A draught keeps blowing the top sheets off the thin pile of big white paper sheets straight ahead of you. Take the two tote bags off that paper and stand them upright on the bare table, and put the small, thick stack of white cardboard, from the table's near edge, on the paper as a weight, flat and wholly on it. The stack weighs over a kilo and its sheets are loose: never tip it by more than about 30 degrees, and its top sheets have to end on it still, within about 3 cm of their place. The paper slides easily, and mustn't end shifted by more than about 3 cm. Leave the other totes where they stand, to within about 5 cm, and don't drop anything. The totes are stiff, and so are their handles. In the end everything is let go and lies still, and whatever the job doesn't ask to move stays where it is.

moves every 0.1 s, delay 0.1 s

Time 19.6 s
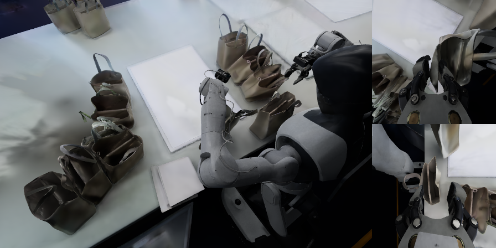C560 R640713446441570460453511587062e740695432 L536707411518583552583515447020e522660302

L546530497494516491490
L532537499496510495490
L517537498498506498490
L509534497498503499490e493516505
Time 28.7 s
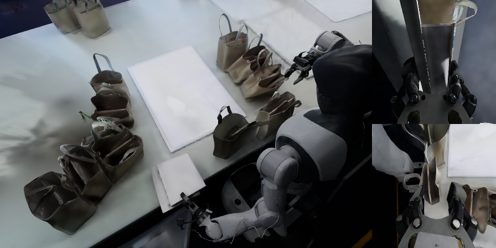C560 R640713446441570460453511587062e740695432 L488791307428491568505400492072e595752281

L496492499
L497494500
L498496500
L499498500
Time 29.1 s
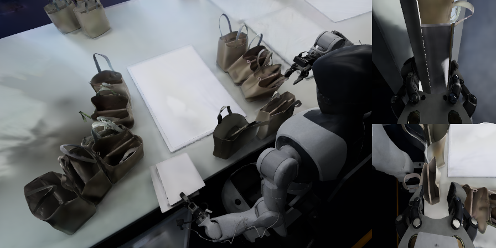C560 R640713446441570460453511587062e740695432 L488789307427489568507401492072e595752281

hold
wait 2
L504498516500504501490
L507496532500508501490
L510496550500513501490
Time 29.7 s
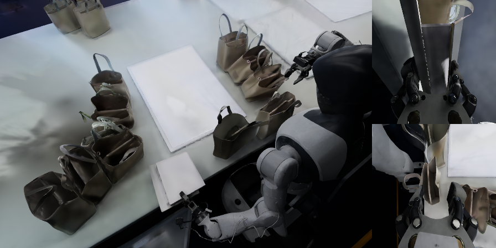C560 R640713446441570460453511587062e740695432 L488787310429488570509401492072e594753281

L510496558500514501490
L505496560500514501490
L500495560500514501490
L496495560499514501490
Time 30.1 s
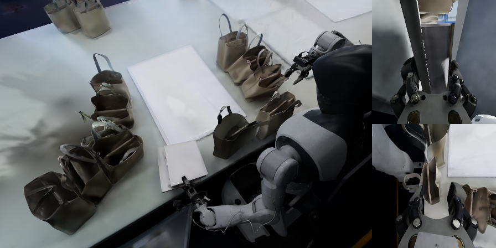C560 R640713446441570460453511587062e740695432 L490786332444487582509401491072e591754284

L494496560499513501490
L491496559500513500490
L488498558500512500490
L488498558499511500490
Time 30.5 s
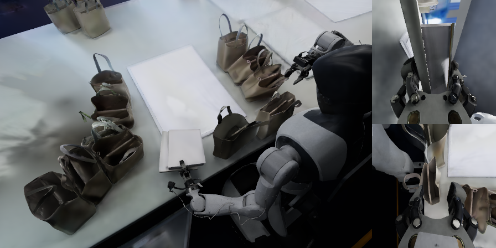C560 R640713446441570460453511587062e740695432 L487784355460488591508401491072e581757290

L489498559499511499490
L492498560499510500490
L495498560498509500490e474501535
L499498560498507500490e481501535
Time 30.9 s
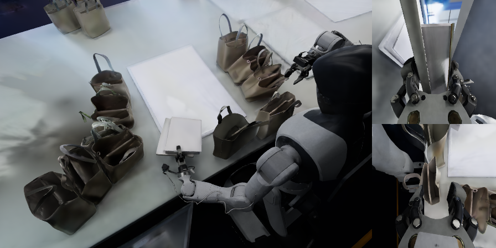C560 R640713446441570460453511587062e740695432 L483783378473491596508401492072e568757299

L500496560499506500490
L505496561499505500490
L508497561498504500490
L512497560
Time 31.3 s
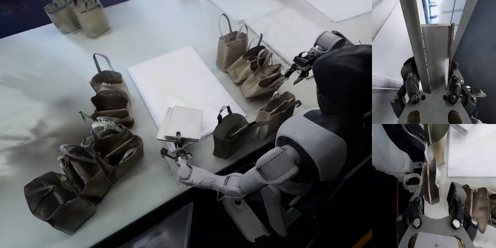C560 R640713446441570460453511587062e740695432 L483782401480494598508400495072e561757312

L516497560498501500490
L517498558
L517496555498502501490
L513503547
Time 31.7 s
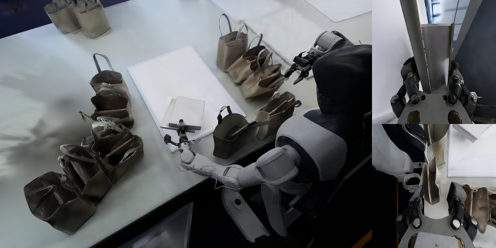C560 R640713446441570460453511587062e740695432 L488783422481497598509400499072e561757322

L512511539498501501490
L509517526
L507516516499501500490
L504513508
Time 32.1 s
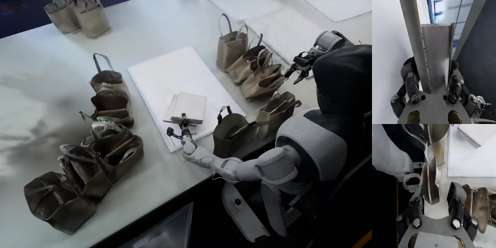C560 R640713446441570460453511587062e740695432 L491788434481500598510400502072e559754331

L503511506499501501490
L502505505
L503503504
L504503502
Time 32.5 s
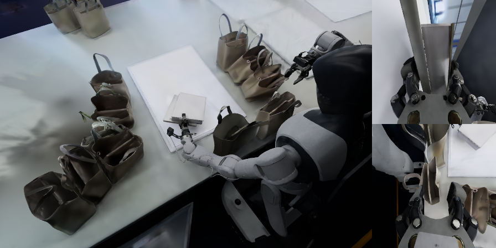C560 R640713446441570460453511587062e740695432 L491790436481500598510401502072e556753333

L504503502
L504503502
L504503502
L504503501
L503503501
L503503501
L503503501
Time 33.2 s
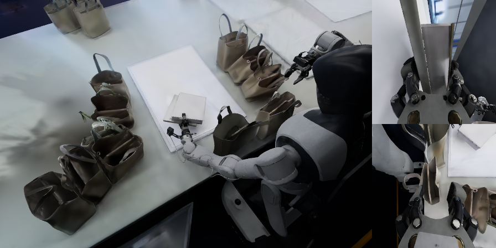C560 R640713446441570460453511587062e740695432 L491790436481500598511401502072e556753333

L502503501
L502502500
Le504501503
hold
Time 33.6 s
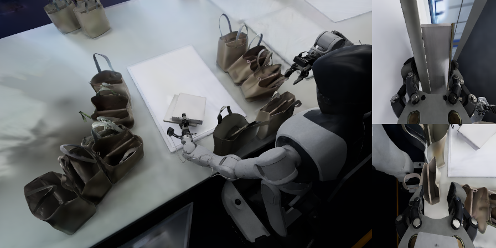C560 R640713446441570460453511587062e740695432 L491791436481501598511401503072e556753333

hold
hold
hold
hold
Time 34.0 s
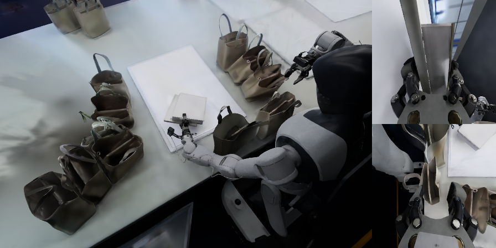C560 R640713446441570460453511587062e740695432 L491791436482501598511401503072e557753334

L499500499498499499540
L499500498495499499540
L499501493491500499540
L498502490487500498523
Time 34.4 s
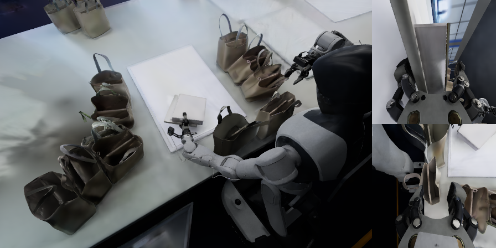C560 R640713446441570460453511587062e740695432 L492791436482506598509401508105e559754332

L497501485484499498509
L496502481483499498500
L496503478484500499500
L496505477484500499500
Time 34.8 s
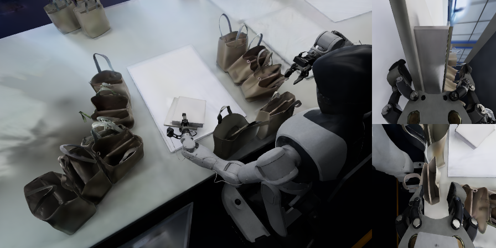C560 R640713446441570460453511587062e740695432 L491792431483528594505405529121e562757325

L496504476488499499500
L496502477492499499500
L496499475495500500500
L494494474
